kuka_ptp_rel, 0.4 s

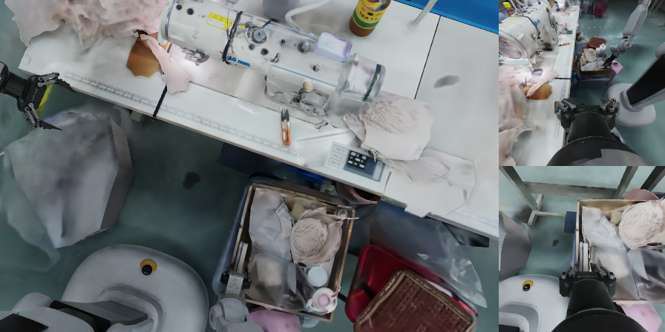R joints -44 33 -66 85 83 3 26, 269 -325 -280, 39 4 -92, 10 -99 0, 34. L joints -20 -31 74 -79 -43 8 65, 510 202 131, 0 -60 -80, -100 0 0, 96. Camera 381 -317 1211, 14 5 -99, 33 -94 0

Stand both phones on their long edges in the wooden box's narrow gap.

R: PTP_REL {A1 0.68, A2 -2.31, A3 0.19, A4 3.61, A5 0.06, A6 -0.91, A7 1.08}
R: GRIP(35.1)
L: GRIP(96.8)
